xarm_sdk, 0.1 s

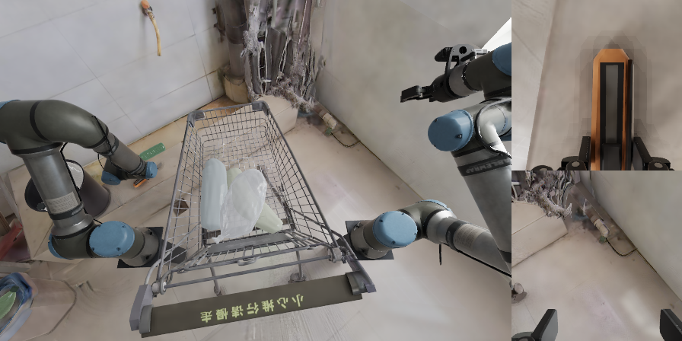R 372 -544 842, 49 -1 -87, -3 -100 0, 87. L 410 598 265, 0 0 -100, 69 72 0, 38. Camera -149 -21 1429, 44 0 -90, -3 -100 -2
right.set_servo_cartesian([372.0, -543.5, 842.3, -179.9, -29.1, -1.9])
right.set_gripper_position(847)
left.set_servo_cartesian([409.6, 598.1, 264.8, 179.9, 0.2, 136.3])
left.set_gripper_position(371)

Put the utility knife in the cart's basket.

right.set_gripper_position(848)
left.set_servo_cartesian([409.5, 598.1, 276.5, 179.8, 0.3, 136.3])
left.set_gripper_position(0)
